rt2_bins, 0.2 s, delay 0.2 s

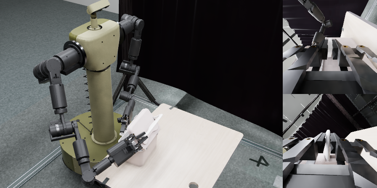R 547 -300 237, 29 94 18, 67 -7 -74, 12. L 346 -217 107, 42 -91 1, 1 -1 -100, 10. Camera 1208 -1302 1319, -46 69 -56, 83 56 0

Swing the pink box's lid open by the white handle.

0 148 131 116 136 183 121 234 129 127 130 128 126 128 245
